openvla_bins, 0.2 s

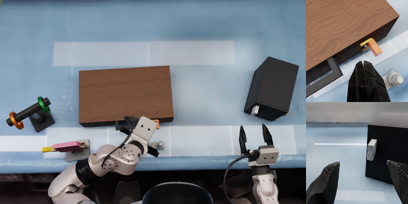R 293 78 853, -6 -94 34, 100 -6 2, 59. L -17 86 880, 28 -35 89, 90 43 -11, 0. Camera 940, 0 -27 -96

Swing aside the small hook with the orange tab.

128 128 128 128 128 128 182 128 129 128 128 127 128 0
